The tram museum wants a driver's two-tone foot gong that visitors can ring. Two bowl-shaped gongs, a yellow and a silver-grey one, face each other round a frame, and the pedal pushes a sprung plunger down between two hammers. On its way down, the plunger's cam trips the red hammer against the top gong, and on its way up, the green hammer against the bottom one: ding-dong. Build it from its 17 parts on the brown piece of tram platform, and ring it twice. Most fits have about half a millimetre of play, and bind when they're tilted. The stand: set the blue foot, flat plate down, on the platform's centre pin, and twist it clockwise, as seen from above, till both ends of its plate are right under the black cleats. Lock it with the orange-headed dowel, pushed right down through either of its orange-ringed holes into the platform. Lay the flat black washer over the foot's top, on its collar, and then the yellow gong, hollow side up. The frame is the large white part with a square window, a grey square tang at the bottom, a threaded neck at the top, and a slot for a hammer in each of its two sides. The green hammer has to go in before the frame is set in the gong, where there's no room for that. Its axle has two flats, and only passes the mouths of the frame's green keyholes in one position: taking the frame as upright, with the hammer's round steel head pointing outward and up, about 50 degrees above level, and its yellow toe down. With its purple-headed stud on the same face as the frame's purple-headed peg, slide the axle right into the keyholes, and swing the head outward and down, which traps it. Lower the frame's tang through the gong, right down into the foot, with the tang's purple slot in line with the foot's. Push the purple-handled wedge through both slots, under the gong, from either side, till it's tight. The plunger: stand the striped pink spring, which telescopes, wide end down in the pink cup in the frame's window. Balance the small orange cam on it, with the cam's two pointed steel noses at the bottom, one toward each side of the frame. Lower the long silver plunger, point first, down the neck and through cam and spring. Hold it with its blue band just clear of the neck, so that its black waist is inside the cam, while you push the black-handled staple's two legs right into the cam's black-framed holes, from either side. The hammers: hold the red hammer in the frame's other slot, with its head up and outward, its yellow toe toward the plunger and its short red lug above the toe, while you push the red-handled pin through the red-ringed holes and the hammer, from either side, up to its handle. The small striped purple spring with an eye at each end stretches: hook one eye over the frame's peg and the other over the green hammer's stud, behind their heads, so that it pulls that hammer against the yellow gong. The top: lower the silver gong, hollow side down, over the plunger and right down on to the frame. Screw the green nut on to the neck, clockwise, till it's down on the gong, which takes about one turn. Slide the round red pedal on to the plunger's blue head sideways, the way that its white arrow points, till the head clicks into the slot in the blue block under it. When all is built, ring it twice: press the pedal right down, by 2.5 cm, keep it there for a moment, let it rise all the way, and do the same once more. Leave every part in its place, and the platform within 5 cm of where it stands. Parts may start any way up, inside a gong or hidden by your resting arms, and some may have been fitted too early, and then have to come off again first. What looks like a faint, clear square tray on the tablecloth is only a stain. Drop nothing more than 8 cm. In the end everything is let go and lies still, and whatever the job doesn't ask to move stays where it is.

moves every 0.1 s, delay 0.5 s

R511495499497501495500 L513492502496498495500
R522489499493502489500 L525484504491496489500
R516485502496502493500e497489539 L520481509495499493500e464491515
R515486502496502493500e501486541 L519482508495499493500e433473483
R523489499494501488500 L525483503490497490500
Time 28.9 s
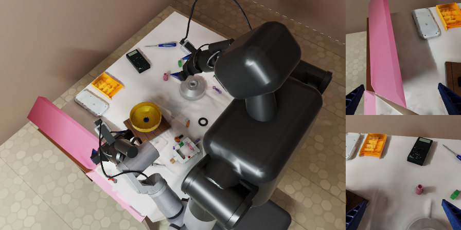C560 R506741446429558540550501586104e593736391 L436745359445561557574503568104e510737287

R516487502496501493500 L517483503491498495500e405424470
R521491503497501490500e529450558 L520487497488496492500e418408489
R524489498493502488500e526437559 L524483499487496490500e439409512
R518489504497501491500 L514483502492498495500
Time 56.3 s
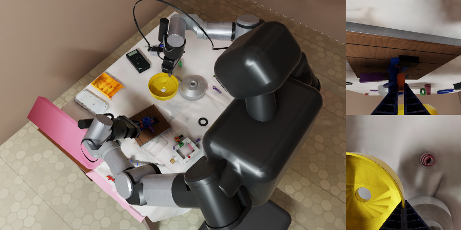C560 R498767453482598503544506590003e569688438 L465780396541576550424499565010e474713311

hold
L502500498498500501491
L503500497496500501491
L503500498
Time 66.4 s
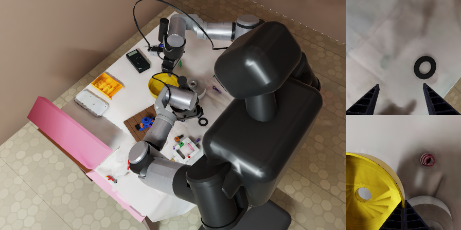C560 R498767453482598503544506590003e569688438 L524781402521594526597478502062e483712327

L509503502503510505500
L504502501502506503500
L504502500501505502500
L504502501502506503500
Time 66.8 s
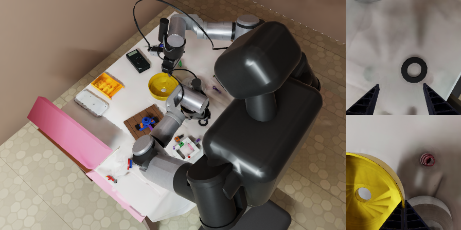C560 R498767453482598503544506590003e569688438 L530783403517595527597489478062e485711330

L505502502502506503500e499492507
L505502501502506503500e499491508
L503502501502505504500
L504502500501505503500
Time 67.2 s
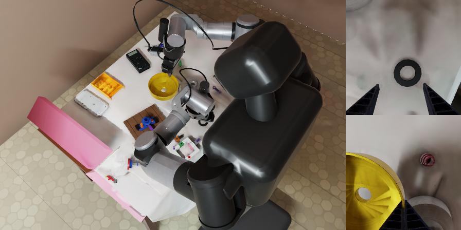C560 R498767453482598503544506590003e569688438 L533784403516594529594494468062e486710333

L503500501500503501500
hold
L498500500
hold
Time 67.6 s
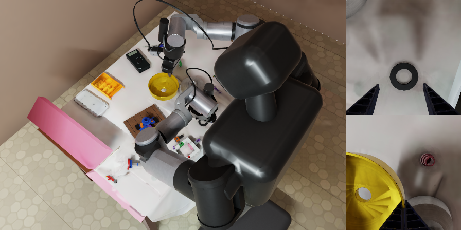C560 R498767453482598503544506590003e569688438 L535785404514594530592499460062e487708334

hold
hold
L498500500
hold
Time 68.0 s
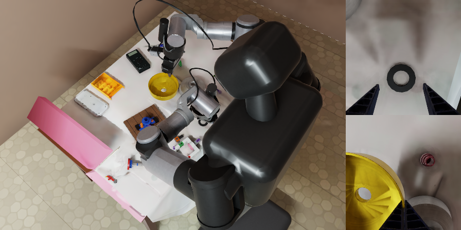C560 R498767453482598503544506590003e569688438 L536785404514594530591500458062e487708335

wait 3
L500505501
L500509501
L501511499
L501507499
L501505499
L500506500501500500500
L500508499
L500507498e498496502
L500506499e498495503
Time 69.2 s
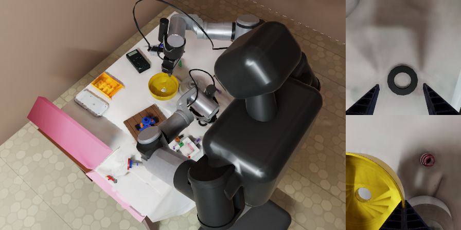C560 R498767453482598503544506590003e569688438 L536788404514594530591500458062e488709335

L498505501
L499504500
hold
L501501499500500500494
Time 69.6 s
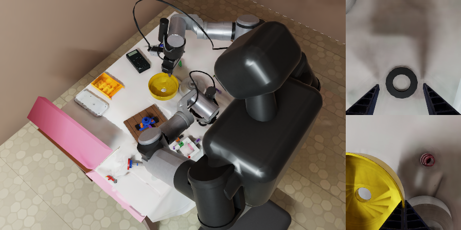C560 R498767453482598503544506590003e569688438 L537790404515594531591500458062e488709335

L501501499500500500494
L500501499500500499488
L500501499500500499488
L500501499500499500488
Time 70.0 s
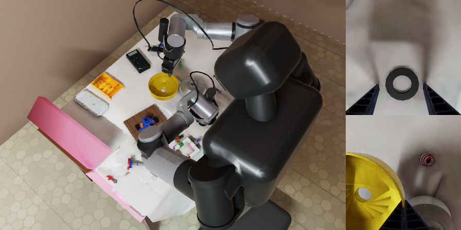C560 R498767453482598503544506590003e569688438 L536791404514594531591500458061e488708335

L500501499500499500488
L500501499500500500488
L500501499499500500488
L500501499499500500494
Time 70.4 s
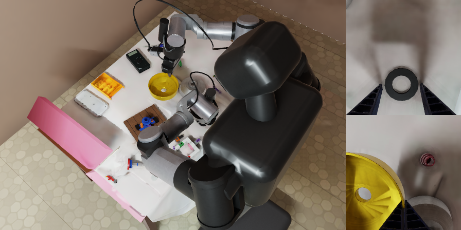C560 R498767453482598503544506590003e569688438 L536791404515594531591500458048e488708335

L500501499500500500494
L500501499500500500494
L500501499500500500504
hold
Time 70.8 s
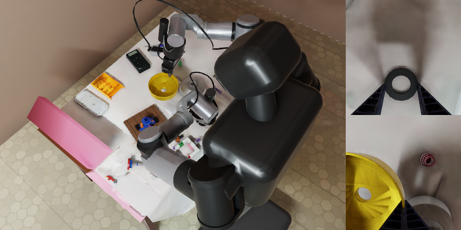C560 R498767453482598503544506590003e569688438 L536791404515594531591500458046e488708335

hold
L498488499
L496475499
L484475502501494500500
L472483500501489500500
L469489498500489501500
L470490499500489500500
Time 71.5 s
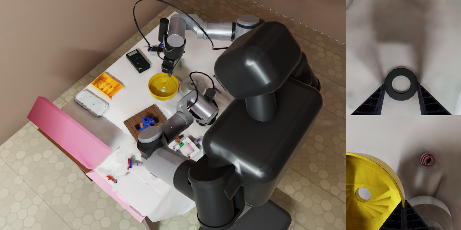C560 R498767453482598503544506590003e569688438 L536790403515594531591500458046e486707335

L468491499500489500500
L468493498500489500500
L470493498501489500500
L468492497500488500500
